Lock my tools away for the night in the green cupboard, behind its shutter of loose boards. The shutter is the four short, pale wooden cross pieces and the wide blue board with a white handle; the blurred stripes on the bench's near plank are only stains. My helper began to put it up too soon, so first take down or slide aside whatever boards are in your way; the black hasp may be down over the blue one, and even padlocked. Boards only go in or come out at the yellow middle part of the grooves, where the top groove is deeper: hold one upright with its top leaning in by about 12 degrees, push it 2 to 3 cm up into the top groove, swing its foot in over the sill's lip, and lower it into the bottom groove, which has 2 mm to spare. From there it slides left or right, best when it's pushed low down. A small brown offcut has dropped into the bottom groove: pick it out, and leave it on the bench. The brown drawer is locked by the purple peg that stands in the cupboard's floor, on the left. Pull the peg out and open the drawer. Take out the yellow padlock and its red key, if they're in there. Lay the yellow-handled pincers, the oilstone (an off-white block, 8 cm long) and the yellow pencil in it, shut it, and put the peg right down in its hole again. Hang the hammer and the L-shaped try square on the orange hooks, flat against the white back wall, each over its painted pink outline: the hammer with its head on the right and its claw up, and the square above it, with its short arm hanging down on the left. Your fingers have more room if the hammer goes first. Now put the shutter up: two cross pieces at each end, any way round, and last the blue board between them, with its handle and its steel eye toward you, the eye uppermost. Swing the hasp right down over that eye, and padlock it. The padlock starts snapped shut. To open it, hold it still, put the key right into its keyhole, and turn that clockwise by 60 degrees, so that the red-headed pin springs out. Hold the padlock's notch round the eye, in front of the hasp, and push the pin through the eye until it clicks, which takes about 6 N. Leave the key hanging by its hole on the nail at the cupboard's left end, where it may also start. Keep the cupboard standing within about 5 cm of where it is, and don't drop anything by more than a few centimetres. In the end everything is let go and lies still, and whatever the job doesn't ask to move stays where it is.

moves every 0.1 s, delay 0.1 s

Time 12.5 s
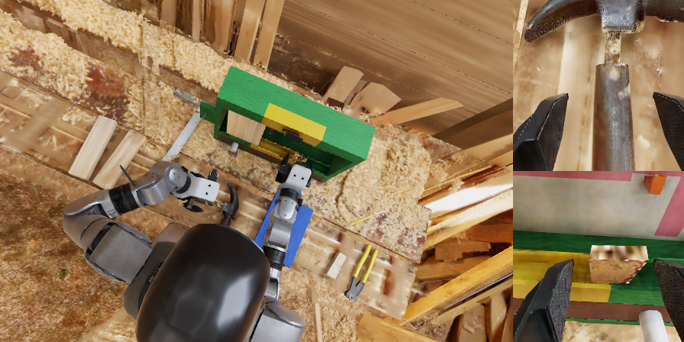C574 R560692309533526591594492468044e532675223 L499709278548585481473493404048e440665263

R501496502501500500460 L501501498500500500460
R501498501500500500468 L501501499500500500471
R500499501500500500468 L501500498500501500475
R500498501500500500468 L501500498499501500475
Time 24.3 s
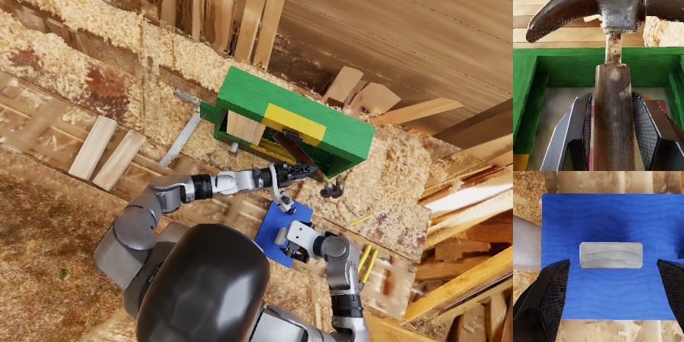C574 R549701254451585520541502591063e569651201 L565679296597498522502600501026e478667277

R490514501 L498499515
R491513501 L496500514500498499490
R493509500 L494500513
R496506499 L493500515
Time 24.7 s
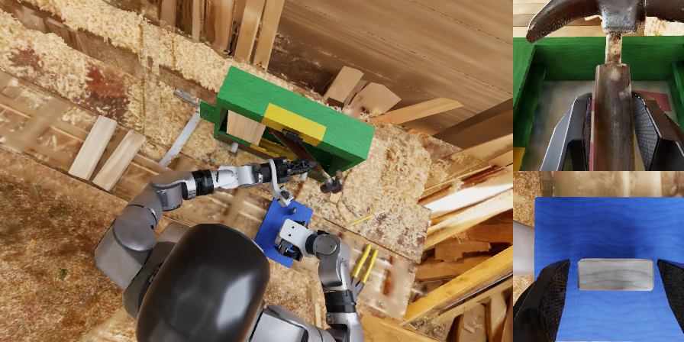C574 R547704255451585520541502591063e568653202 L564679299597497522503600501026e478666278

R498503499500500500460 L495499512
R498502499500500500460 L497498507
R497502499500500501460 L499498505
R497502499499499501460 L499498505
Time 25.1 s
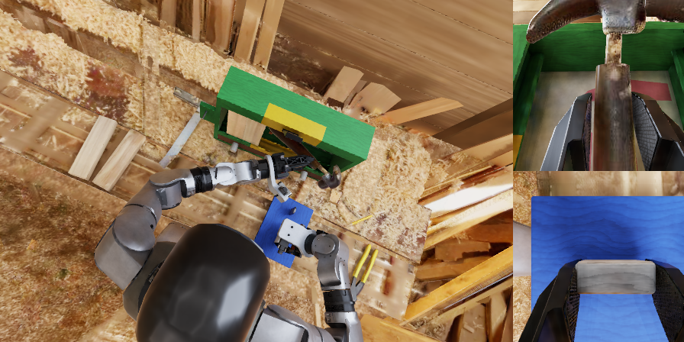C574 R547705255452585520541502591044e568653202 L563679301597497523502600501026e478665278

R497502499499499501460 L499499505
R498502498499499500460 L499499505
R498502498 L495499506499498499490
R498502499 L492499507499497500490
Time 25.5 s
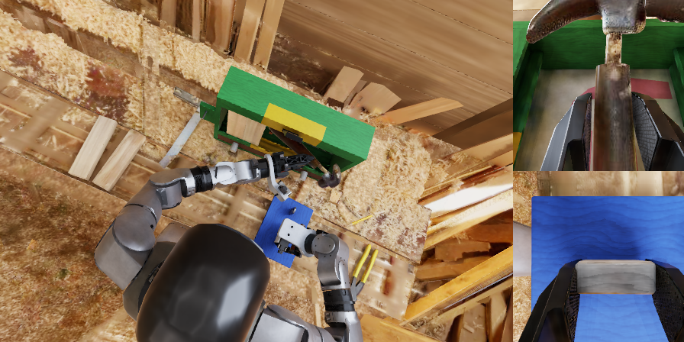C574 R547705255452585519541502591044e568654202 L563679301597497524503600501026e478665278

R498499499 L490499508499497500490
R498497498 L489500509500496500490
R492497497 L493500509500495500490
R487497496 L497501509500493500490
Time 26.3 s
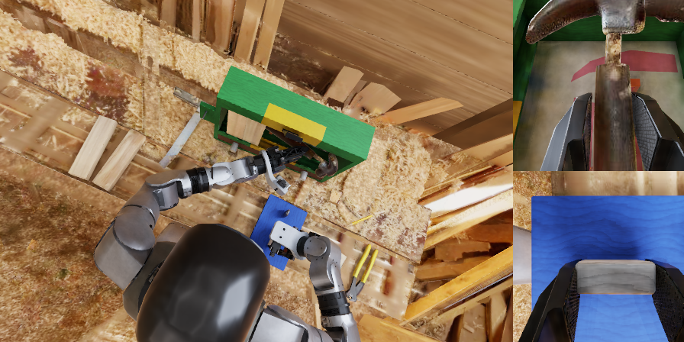C574 R541704253452586519541503591044e567654201 L560678308593496537504600500026e477667277

R481498497 L501503514501489501490
R481497497 L501503516501488501490
R481497497 L501503514501489502490
R481497497 L502502512502491501490
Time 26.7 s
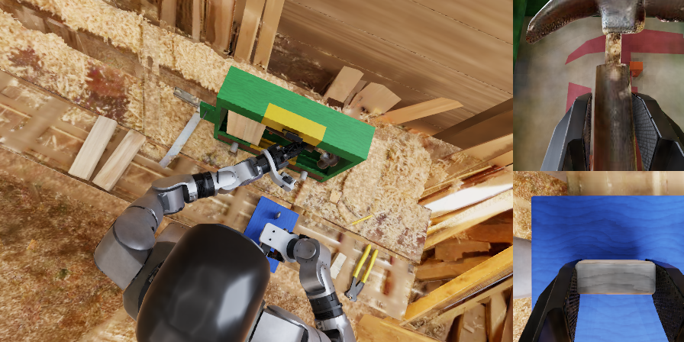C574 R535704251452586518541504591044e566656200 L561679312587497550504600499026e480667275

R487501499 L502501510502492501490
R492504499 L503502510502493501490
R497503500 L503501510500493502490
R498503500 L504500510498493503490
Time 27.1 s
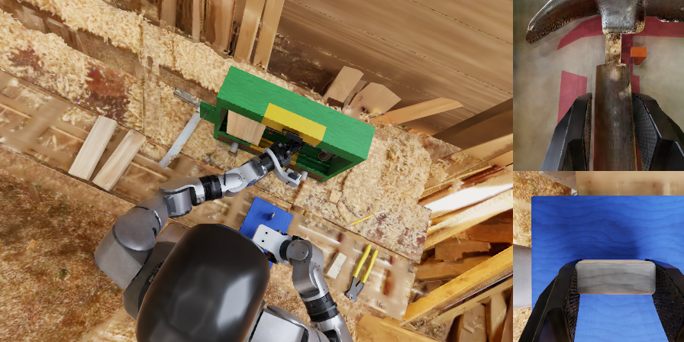C574 R532704251452586519540503592044e565657200 L562680316581497558504600499026e484667274

R498503499500500501519 L503500506499495503490
R498503499500500500519 L502501502
R498503499500501500516
hold
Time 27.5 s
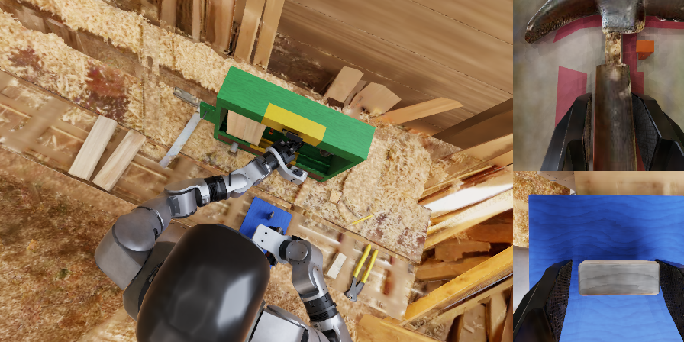C574 R532705251452586519541502591060e565657200 L562679317579499561503600497026e486666274

hold
hold
hold
R503494498 L501504499
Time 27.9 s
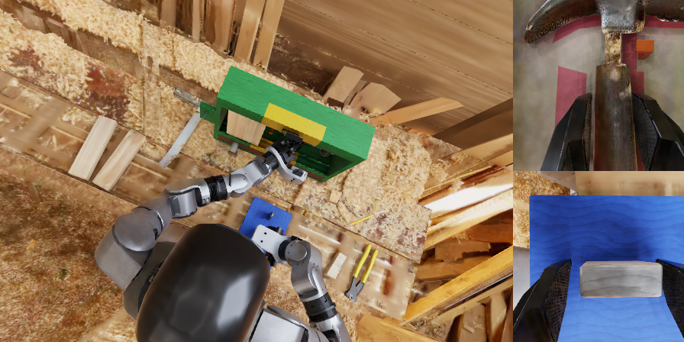C574 R531705251452585519541502591060e565657200 L562679318579500562502600498026e486666274

R506489497 L501507499500501500490
R509484497 L501510499
R509483498 L500511499
R509484498 L499507499
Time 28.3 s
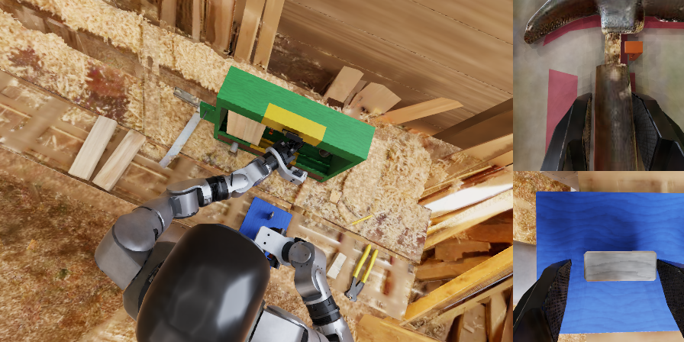C574 R534701250452586519541502591060e566655198 L563682318579500561501600499026e487666273

R508486498 L499503499
R507489498 L499503500
R504493499 L499503500
R504494499 L499503500
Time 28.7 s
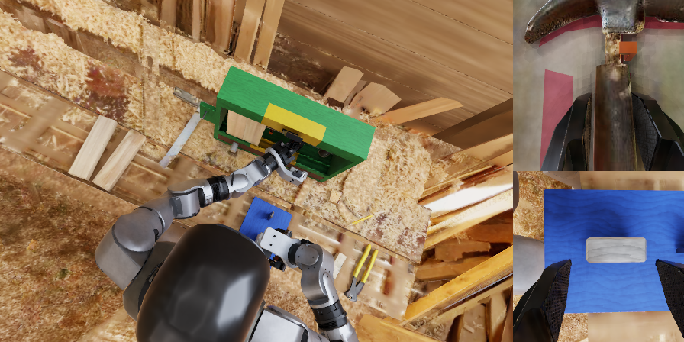C574 R536698249452586520541502591060e567652197 L563682318579499561502600500026e487665273

R504494499 L499503500
R504493499 L499503500
R504493500 L499503500
R504494499 L499502499
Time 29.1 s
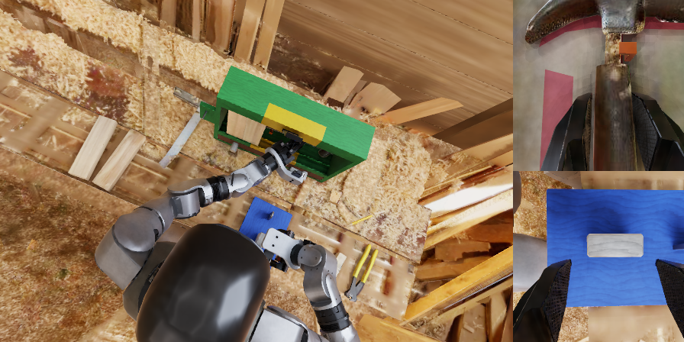C574 R536696249452585520541502591060e567651197 L563682318579499561502600500026e488665273

R505494499 L499502499
R504496499 L499502500
R503497500 L499502499
R502499500 L499502500
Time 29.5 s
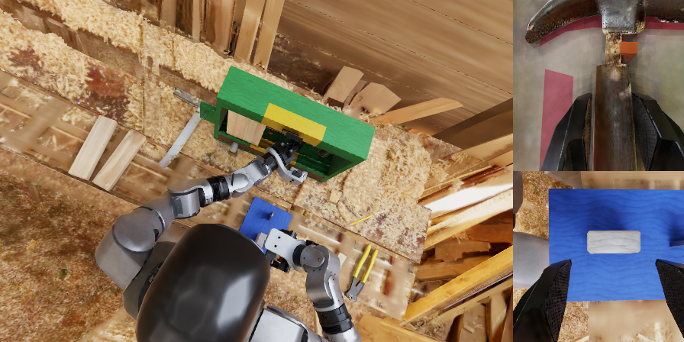C574 R537695249452585520541502591060e568650196 L563682318579499561502600499026e488665273

R502499500
L500502500
L499502500
L499502500
hold
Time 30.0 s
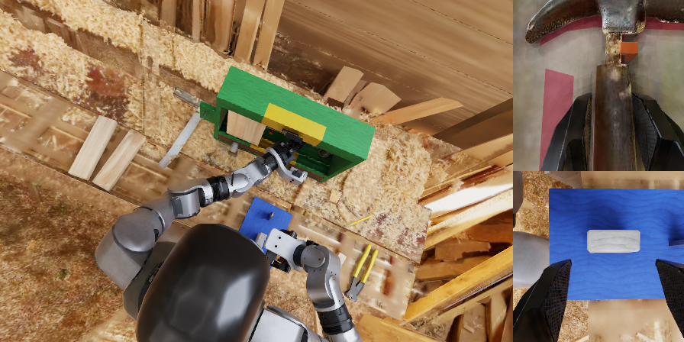C574 R537695249452585520541502591060e568650196 L563682318579499561502600499026e488665273

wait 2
L500502500499500501514
L500502500499500501514
L488501491499500501512
L476501482
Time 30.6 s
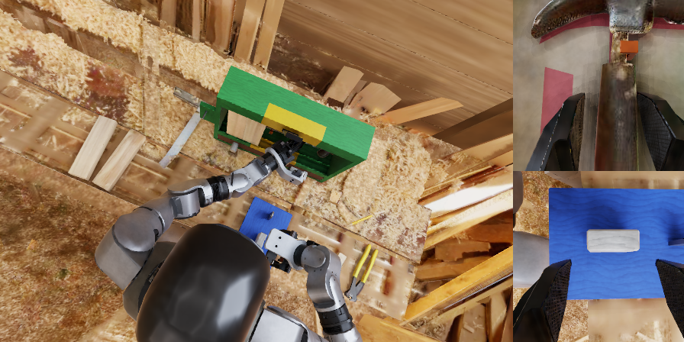C574 R537695249452586520541502591060e568650196 L562682317579500562503600497038e484667272

L470499474
L473495470
L475491473498501495500
L474490477494499490500
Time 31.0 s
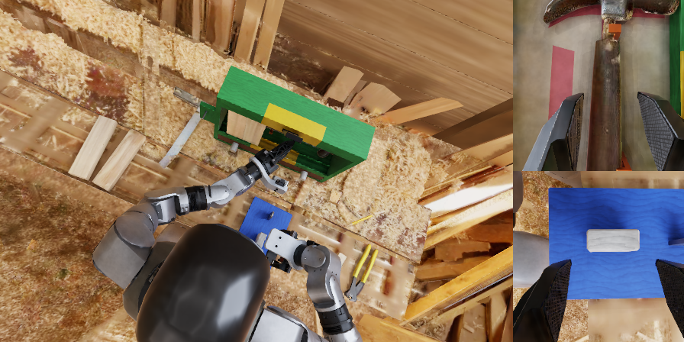C574 R538695249452586520541502591060e568650196 L551683311578500562503600496038e474672269

L479488484490498485500
L482486490488497483500
L484487495486496482500
L485489494485497482500
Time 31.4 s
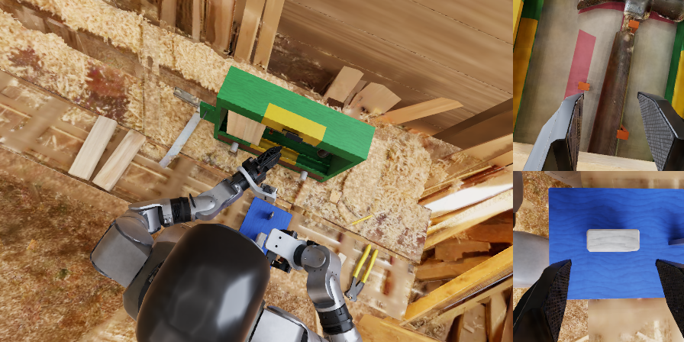C574 R538695249452586520541502591060e568650196 L543679305575494566522596484038e466675263

L485490495484497482532
L485491495484497482532
L485494496484497482520
L485497497483497483500
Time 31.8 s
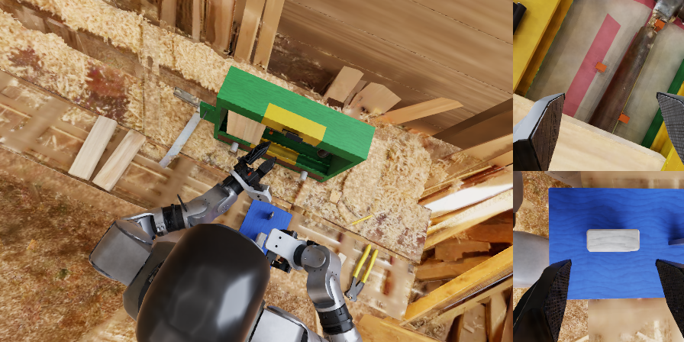C574 R538695249452586520541502591060e568650196 L538676304569491571543585469069e463676257

L485500498482498484500
L485502499482498484500
L485505500481498484500
L485508500481498485500
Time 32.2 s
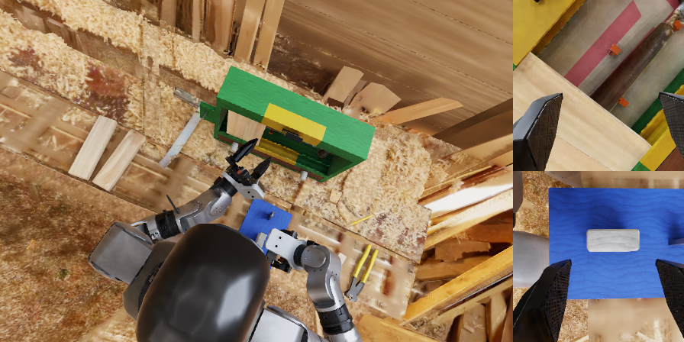C574 R538695249452586520541502591060e568650196 L532676305564493576560567456070e460677252

L485510501480499485500
L485512502480499486500
L485514503479499486500
L486516503479499487500
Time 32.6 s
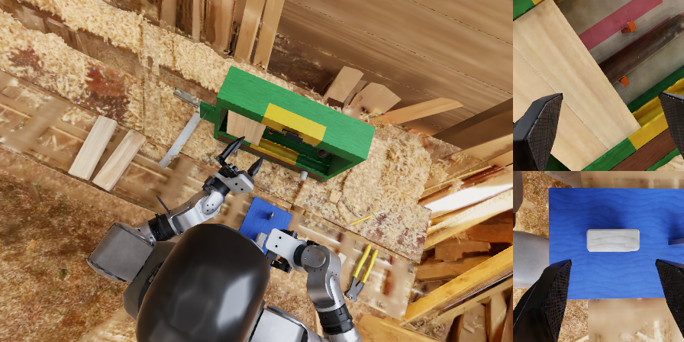C574 R538695249452586520541502591060e568650196 L526679306560500580571545446070e459677248

L486517504479500487500
L485518504478500487500
L486518503479500488500
L488516502482500489500
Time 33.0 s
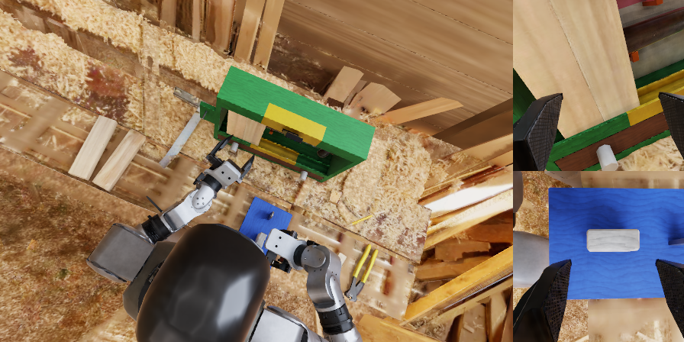C574 R538695249452586520541502591060e568650196 L520683309559511580578520440070e457677246

L491514501485501491500
L495510499491501494500
L497510498492501496500e502500493
L497510497492501497500
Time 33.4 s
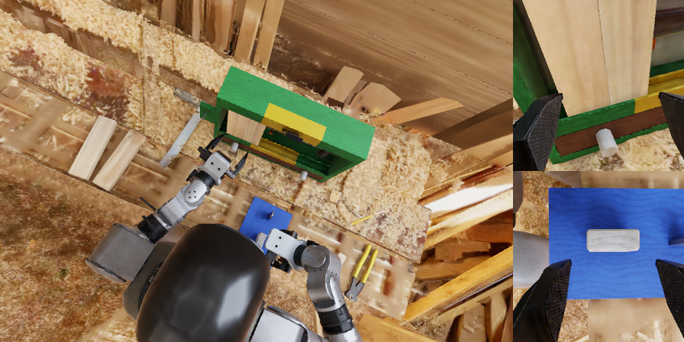C574 R538695249452586520541502591060e568650196 L518685311559515580580507440070e457677244

L497510497492501497500
L497509496493502497500
L498508496494502497500
L498508496493502497500
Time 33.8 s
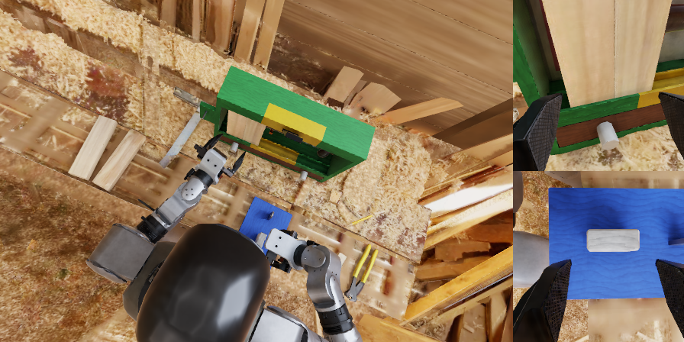C574 R538695249452586520541502591060e568650196 L516687312559518579580500441070e458677243

L498508497493502497500
L499508496494502498500
L500506495496502499500
L501505494
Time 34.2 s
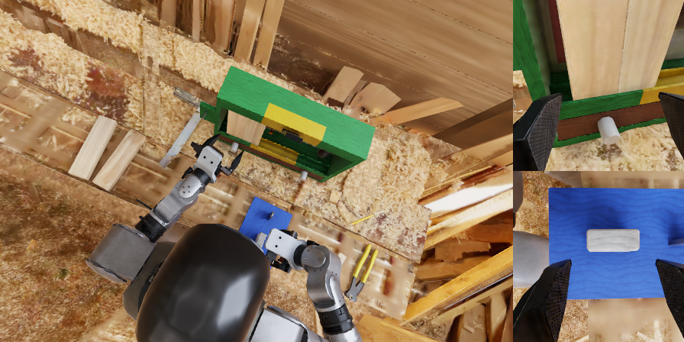C574 R538695249452586520541502591060e568650196 L515688313559521578580493441070e457677243

L502504494
L502504494
L502504494
L503503495
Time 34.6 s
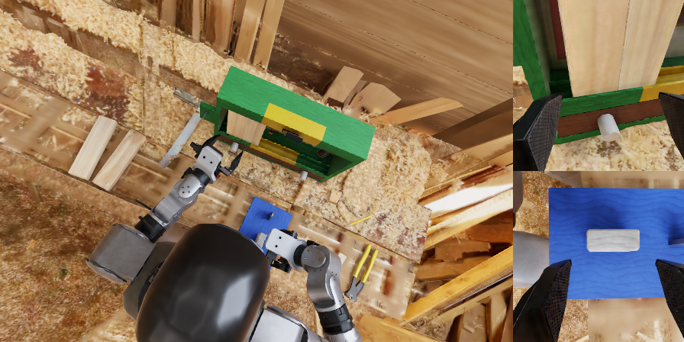C574 R538695249452586520541502591060e568650196 L515689312559522578580493441070e457677243

L503501497
L502500498
hold
hold
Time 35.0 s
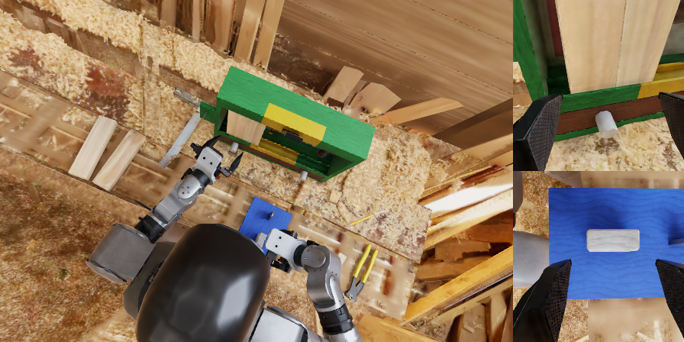C574 R538695249452586520541502591060e568650196 L515689311560522577580493440070e457677243

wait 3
L502501505
L504501510
L505502514
L504503516
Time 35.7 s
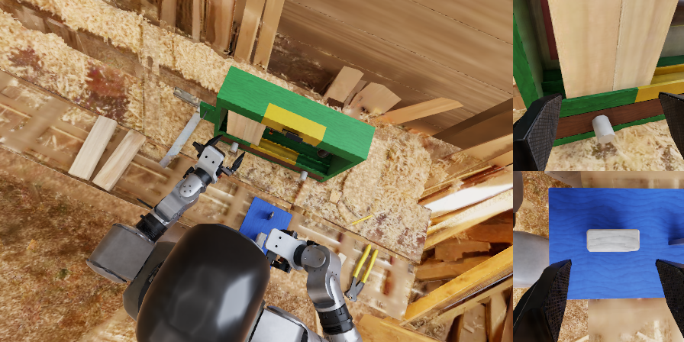C574 R538695249452586520541502591060e568650196 L517689313561522576579492439070e458677245

L503503517
L503503517
L501502512
L500502507
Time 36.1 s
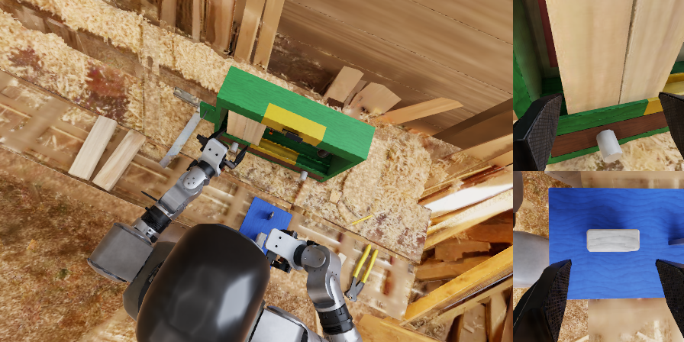C574 R538695249452586520541502591060e568650196 L518689317561521576579492439070e460677248

L508502503499502500500
L517501500499505499500
L525501495498511499500
L500500500500500500500
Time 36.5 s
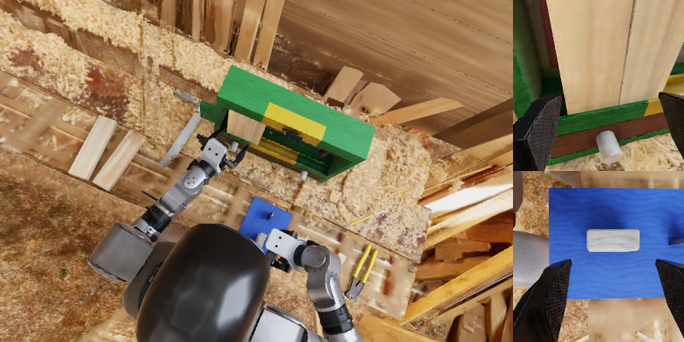C574 R538695249452586520541502591060e568650196 L519690317562522575578492438070e460677248

L500500500500500500500
L492496505
L494495507
L495496505
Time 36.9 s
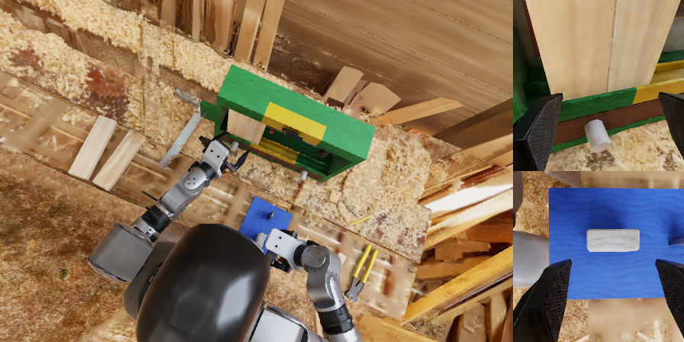C574 R538695249452586520541502591060e568650196 L519691316564523573576491436070e460677249

L497497504
L498498503
L498498503
L498498502
L499499502
